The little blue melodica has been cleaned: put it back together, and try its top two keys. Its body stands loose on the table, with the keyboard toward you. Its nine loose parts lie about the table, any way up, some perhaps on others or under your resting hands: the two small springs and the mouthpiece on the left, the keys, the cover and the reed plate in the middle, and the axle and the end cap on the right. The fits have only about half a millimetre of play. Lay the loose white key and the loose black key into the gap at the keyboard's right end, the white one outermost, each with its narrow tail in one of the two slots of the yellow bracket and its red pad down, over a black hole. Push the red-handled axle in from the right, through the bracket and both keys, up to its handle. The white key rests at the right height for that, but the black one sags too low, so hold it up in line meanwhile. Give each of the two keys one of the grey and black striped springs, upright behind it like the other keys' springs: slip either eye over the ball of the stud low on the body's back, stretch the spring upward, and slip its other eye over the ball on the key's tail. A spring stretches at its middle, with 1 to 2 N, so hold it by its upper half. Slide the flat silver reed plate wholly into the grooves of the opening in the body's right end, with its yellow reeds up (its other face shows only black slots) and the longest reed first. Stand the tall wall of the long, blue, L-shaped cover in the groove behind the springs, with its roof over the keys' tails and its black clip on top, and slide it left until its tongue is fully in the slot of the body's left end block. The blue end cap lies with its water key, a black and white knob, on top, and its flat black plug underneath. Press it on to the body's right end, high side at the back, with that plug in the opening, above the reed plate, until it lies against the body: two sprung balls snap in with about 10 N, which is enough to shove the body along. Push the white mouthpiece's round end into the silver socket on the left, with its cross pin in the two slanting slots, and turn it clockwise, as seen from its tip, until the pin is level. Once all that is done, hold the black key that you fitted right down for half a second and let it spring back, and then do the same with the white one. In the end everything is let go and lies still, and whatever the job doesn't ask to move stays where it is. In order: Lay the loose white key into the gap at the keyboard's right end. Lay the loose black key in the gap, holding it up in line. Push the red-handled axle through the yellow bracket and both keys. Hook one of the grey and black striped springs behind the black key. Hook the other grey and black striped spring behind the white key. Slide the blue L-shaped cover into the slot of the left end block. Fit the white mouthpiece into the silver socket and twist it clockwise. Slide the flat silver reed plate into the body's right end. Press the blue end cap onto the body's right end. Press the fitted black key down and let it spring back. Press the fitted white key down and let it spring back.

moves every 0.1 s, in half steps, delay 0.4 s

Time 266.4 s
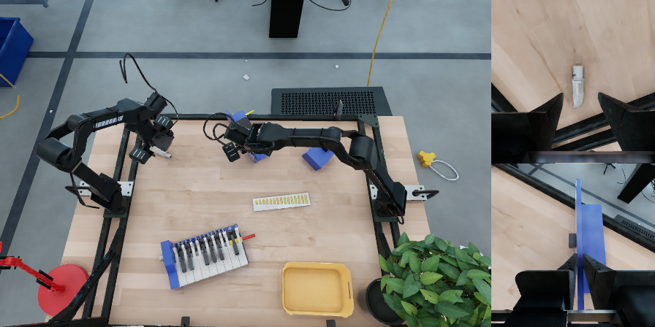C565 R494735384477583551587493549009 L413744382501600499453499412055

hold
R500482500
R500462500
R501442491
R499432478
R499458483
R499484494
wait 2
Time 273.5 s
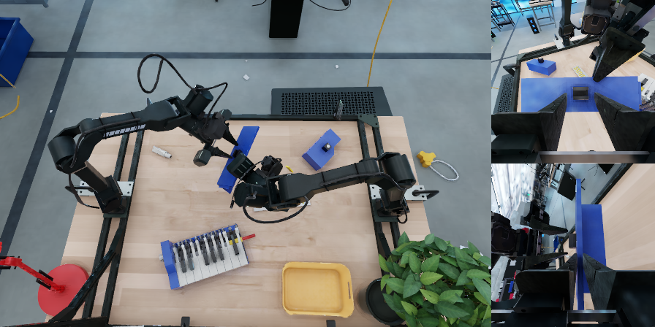C565 R491704347451546574552584483009 L488704359575559471461505408043

L507506497
L509506496
L506508498
L502504499
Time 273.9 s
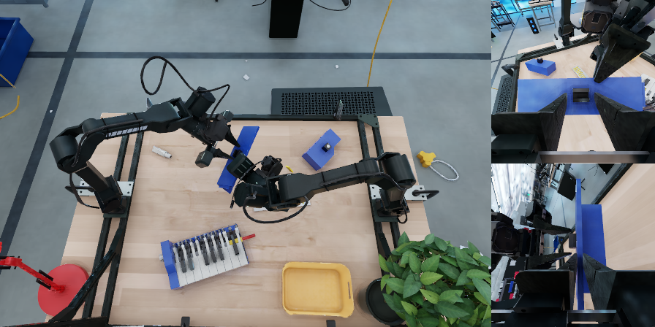C565 R491704347451546574552584483009 L489705358575559471461505408043

hold
L500500500500500500473
L500502500500500500473
L500502500500500500484
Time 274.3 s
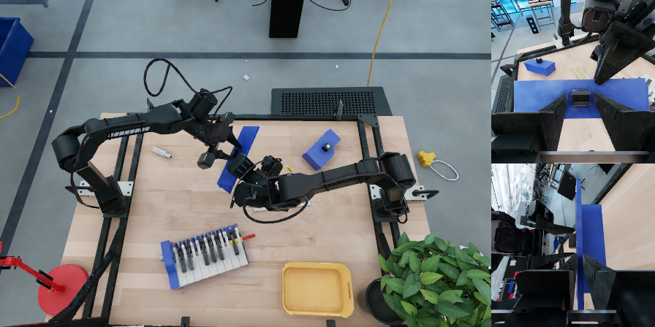C565 R491704347451546574552584483009 L490706357575559471461505408043

L500502500500500500490
L500500500500500500490
L500502500501500502490
hold
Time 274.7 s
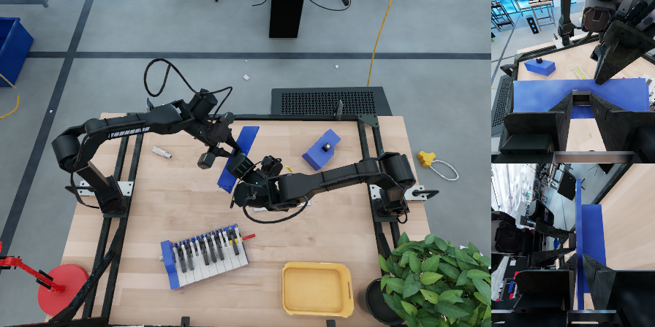C565 R491704347451546574552584483009 L490707357575559471461505408026

hold
hold
hold
hold
hold
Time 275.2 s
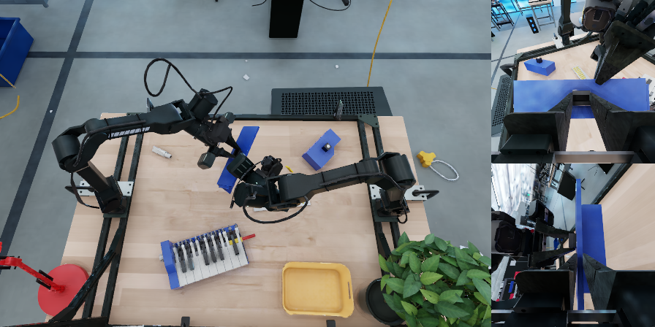C565 R491704347451546574552584483009 L490707357575560471461505408026

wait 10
R503500501500500500514
R500498500500500500514
R500500500500500500511
hold
R502504499
hold
hold
